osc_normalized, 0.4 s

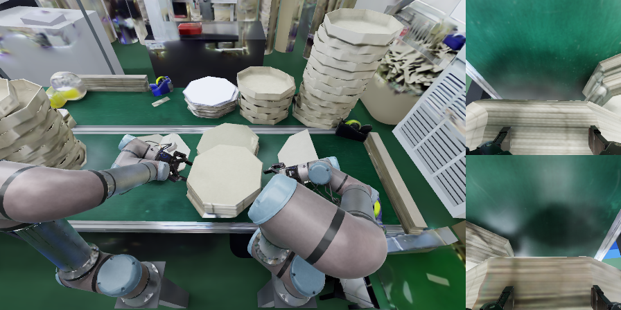R 390 -207 163, 12 83 -55, -99 14 0, 88. L 438 145 161, -12 -83 -55, 99 -14 -1, 88. Camera -116 -54 970, 63 -1 -77, 0 -100 1

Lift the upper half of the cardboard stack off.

[-0.114, -0.003, 0.001, 0.007, 0.000, 0.019, -1.00, -0.125, 0.003, 0.000, 0.000, 0.000, 0.015, -1.00]
